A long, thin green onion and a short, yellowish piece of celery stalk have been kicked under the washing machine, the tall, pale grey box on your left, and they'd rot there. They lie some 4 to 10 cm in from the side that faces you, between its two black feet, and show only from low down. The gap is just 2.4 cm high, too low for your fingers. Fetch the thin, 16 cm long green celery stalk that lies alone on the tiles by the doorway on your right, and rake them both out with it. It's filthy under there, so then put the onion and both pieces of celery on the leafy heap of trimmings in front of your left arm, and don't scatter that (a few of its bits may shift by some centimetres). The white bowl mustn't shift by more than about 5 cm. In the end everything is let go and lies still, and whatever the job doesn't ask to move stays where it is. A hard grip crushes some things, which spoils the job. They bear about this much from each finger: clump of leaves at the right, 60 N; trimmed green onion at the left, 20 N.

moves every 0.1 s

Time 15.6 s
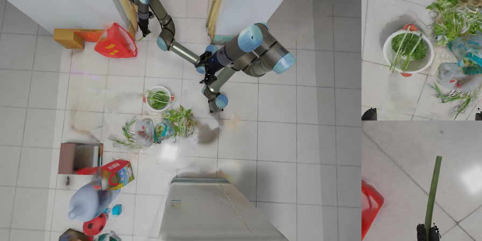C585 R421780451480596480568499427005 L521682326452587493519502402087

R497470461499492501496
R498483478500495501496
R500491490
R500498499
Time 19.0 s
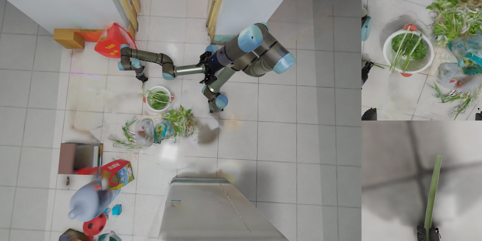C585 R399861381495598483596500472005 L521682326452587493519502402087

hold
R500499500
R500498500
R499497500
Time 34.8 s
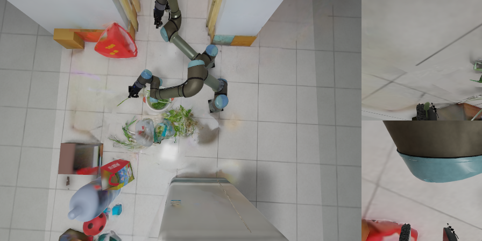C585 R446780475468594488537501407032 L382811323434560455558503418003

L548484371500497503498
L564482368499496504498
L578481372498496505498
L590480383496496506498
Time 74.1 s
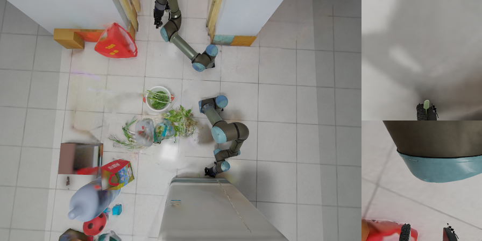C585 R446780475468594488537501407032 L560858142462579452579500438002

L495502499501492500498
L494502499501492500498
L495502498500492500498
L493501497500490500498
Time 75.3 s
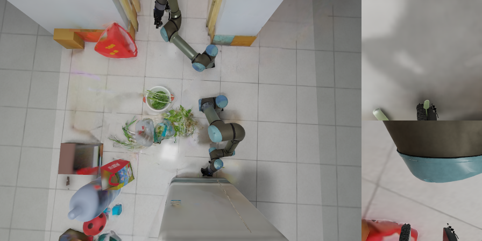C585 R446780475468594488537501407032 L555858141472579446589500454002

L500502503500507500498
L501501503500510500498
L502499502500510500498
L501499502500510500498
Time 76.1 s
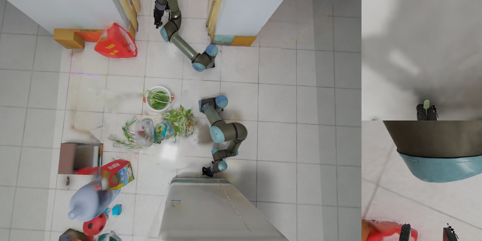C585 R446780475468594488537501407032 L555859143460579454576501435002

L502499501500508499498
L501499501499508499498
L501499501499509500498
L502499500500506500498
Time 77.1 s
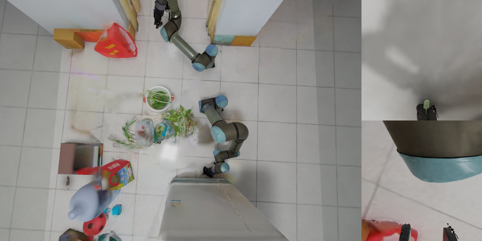C585 R446780475468594488537501407032 L555859144455579459568500426002

L490500493500491500498
L489501494500491500498
L489502495500492500498
L489502495500492500498
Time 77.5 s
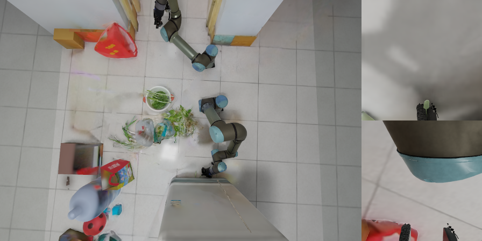C585 R446780475468594488537501407032 L552858142460579454575500434002

L489502496500493500498
L495501501500503500498
L500501506500512500498
L497501510501519500498
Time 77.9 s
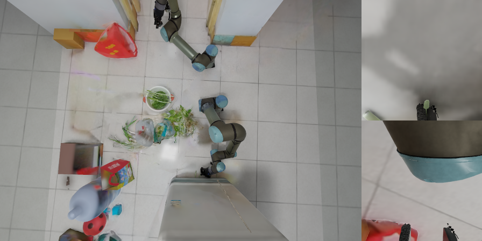C585 R446780475468594488537501407032 L550859143457579456572500430002

L493499510500520500498
L489499511500521500498
L490499511500520500498
L490499511500520500498
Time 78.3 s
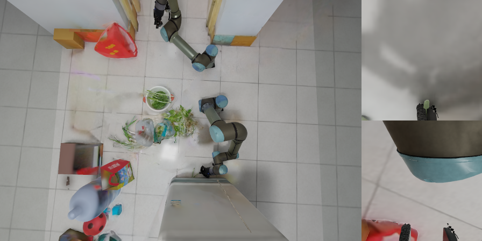C585 R446780475468594488537501407032 L546859147448579469552500414002

L490499511500520500498
L490500511499520501498
L490499511500520500498
L491500513500516500498
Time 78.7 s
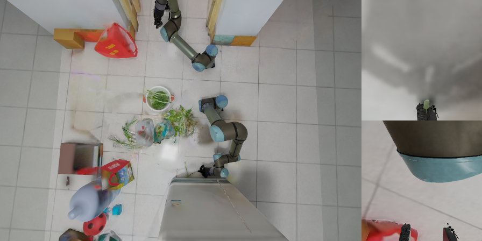C585 R446780475468594488537501407032 L543859151441579482529500404002

L492500514500511500498
L494500512500506500498
L495500513500503500498
L496500514
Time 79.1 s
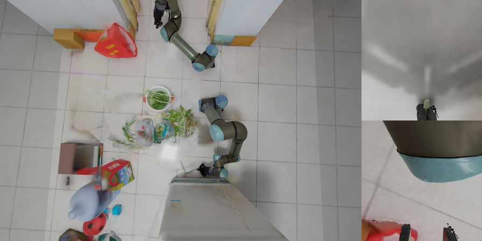C585 R446780475468594488537501407032 L541859156440579487521500402002

L496500516500501500498
L497485518500502500498
L497470521500503500498
L502460534500506500498
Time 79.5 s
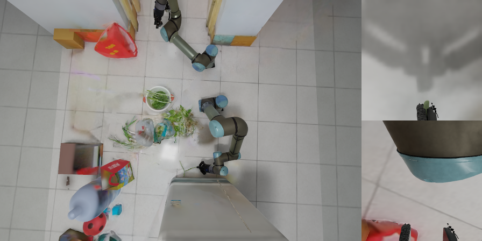C585 R446780475468594488537501407032 L540854161440579488519500402002

L507462544500508500498
L511464553500510500498
L511464553500510500498
L512464553500510500498
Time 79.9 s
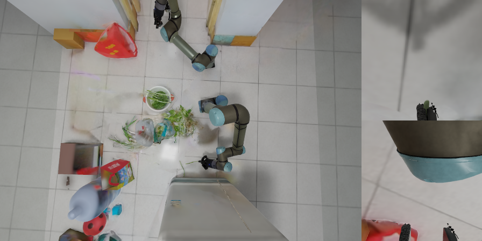C585 R446780475468594488537501407032 L543839181439579496507500400002

L511464552500510500498
L511464552500510500498
L511464553500510500498
L512465553500510500498
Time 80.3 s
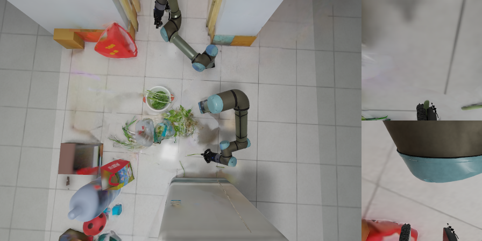C585 R446780475468594488537501407032 L547825200439579504494500400002

L512465553500510500498
L511465552500510500498
L511464552500510500498
L509469546500509500498
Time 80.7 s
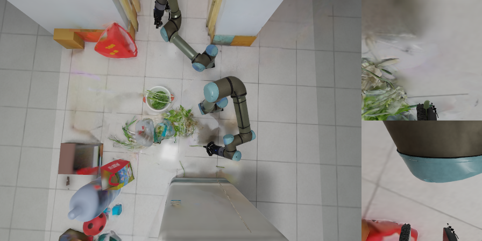C585 R446780475468594488537501407032 L551814217439579511483500401002

L509473540500507500498
L505485521500504500498
L503493508
hold
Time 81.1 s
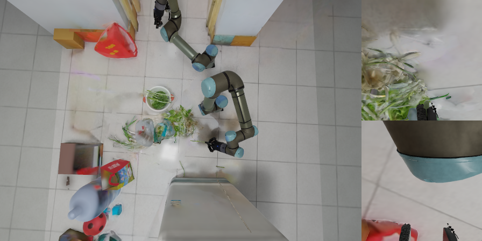C585 R446780475468594488537501407032 L553807227440579514477500403002

hold
hold
L493505504500503500498
L474519515500510500498
L450538532500520499498
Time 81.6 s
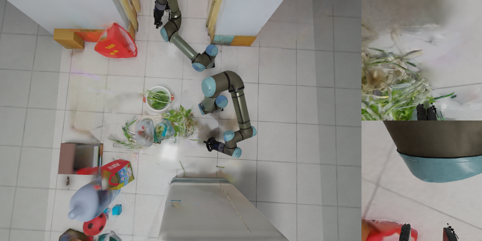C585 R446780475468594488537501407032 L550809228441579516473500404002

L432555552500529499498
L426562569500535499498
L431563582500536500498
L444557585500534500498
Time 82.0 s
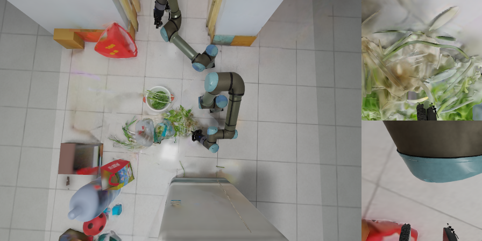C585 R446780475468594488537501407032 L523832254455580540433500425002

L461546577500528500498
L477530553500519500498
L491514525500508500498
L498504506
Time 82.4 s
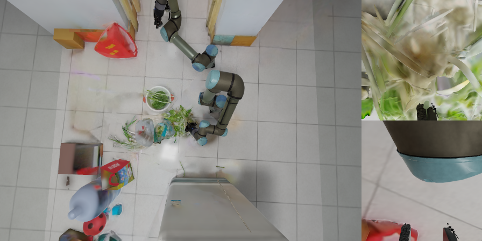C585 R446780475468594488537501407032 L514842271464580549419500441002

hold
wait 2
L500506500
L500516500
L500521501
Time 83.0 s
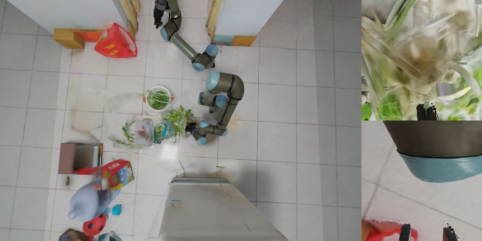C585 R446780475468594488537501407032 L515845271464580549419500441002

L500514501
L500505501
hold
hold
hold
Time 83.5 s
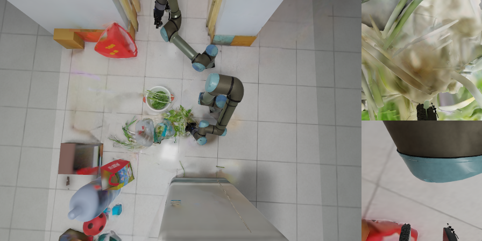C585 R446780475468594488537501407032 L515848271464580549419500441002

L500500500500500500524
L500499500500500500524
L500498500500500500524
L500497500500500500511
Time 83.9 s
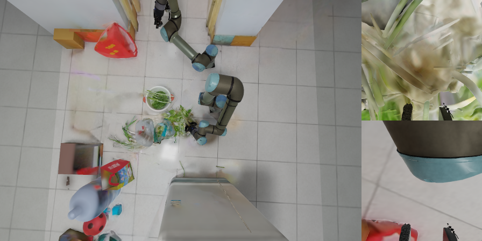C585 R446780475468594488537501407032 L515847272464579549419500441026

L500486498500500500523
L499476496500499500523
L498470487499496500522
L498473480499492500509
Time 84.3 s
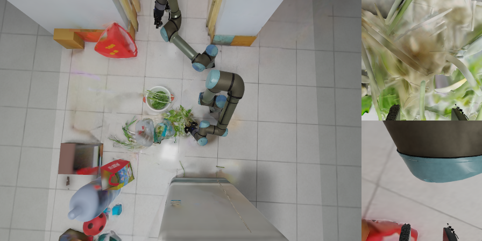C585 R446780475468594488537501407032 L514840269463580548421500439049

L499483483500494500500
L499492492500497500500
hold
hold
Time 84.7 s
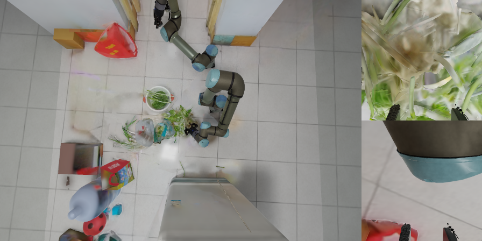C585 R446780475468594488537501407032 L514837266461580546424500436049

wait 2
L500500495499500499500
L501498479498500497500
L501496456496499493500
L500494431494498490500
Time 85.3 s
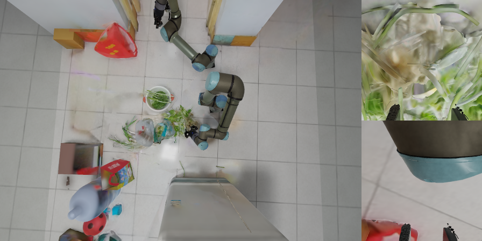C585 R446780475468594488537501407032 L514836260464582544424501435049

L498495413492497487500
L496496397490497486500
L493498388488495485500
L490500381486494485500
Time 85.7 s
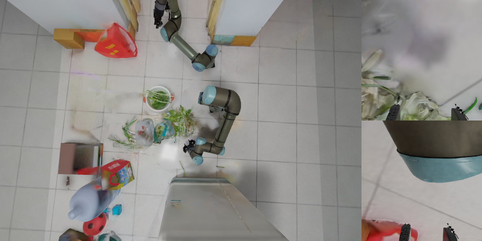C585 R446780475468594488537501407032 L513834225477592533427506432049

L488502381485492485500
L486504384485492486500
L485505394486492488500
L484506406487492490500
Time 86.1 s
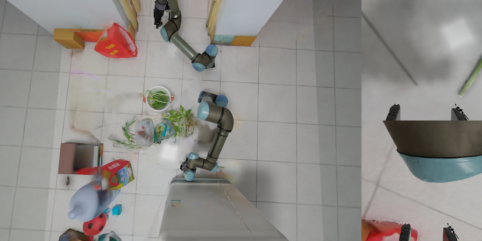C585 R446780475468594488537501407032 L508835183492599513435505424049

L486506423489493492500
L488505442491494494500
L493504465494497496500
L496502485497498498500
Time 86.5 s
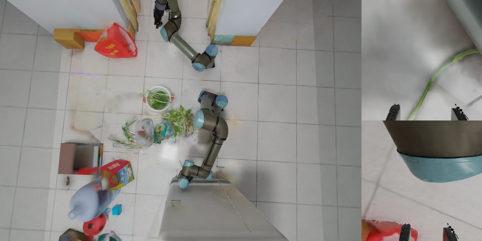C585 R446780475468594488537501407032 L503837160499600501441500419049

L499501496
hold
hold
hold
L499525498
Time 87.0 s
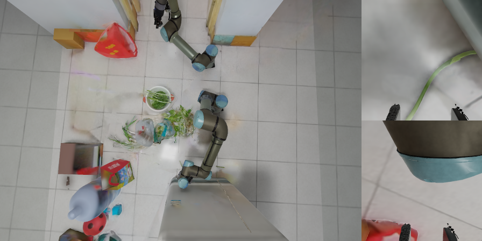C585 R446780475468594488537501407032 L503837159500600500442500419049

L497571499
L497590501
L498561503
L499519502
